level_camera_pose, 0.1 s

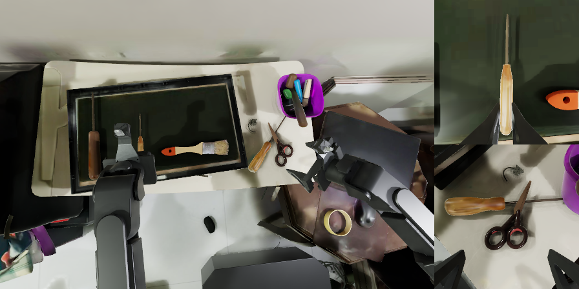R 287 594 82, -50 77 39, 63 1 78, 92. L -137 572 78, -3 87 49, 100 -2 9, 12. Camera 768, 9 98 19, 100 -10 0
R572649271450577539563501578092 L466643270497587549600498509012

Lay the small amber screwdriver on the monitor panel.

R571650270451578539562500578093 L467646269497588546600500508005
